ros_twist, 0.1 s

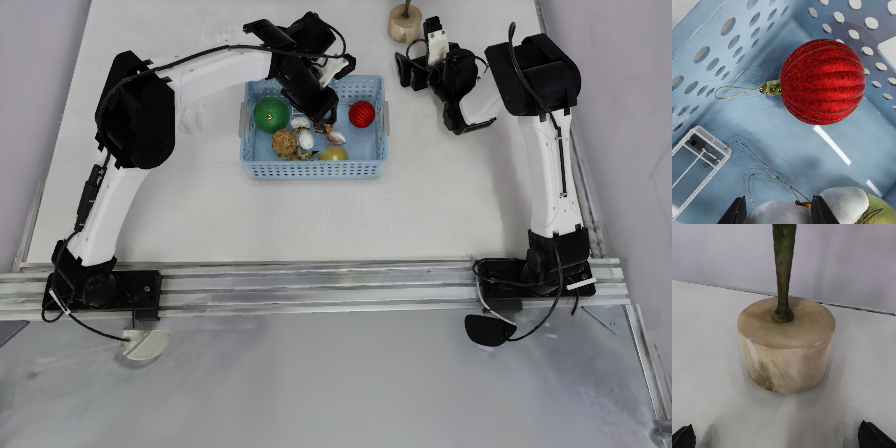R 553 -232 20, 91 33 -23, 34 -94 0, 92. L 353 -15 65, 8 -37 -93, -74 -64 19, 38. Camera -222 -19 876, 38 -1 -93, -3 -100 0

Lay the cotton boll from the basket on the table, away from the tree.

right_twist: {linear: {x: -0.226, y: -0.045, z: 0.028}, angular: {x: -0.28, y: 0.73, z: 0.13}}
right_gripper: {position: 0.092}
left_twist: {linear: {x: 0.006, y: 0.067, z: 0.148}, angular: {x: -0.07, y: -0.11, z: 0.03}}
left_gripper: {position: 0.031}
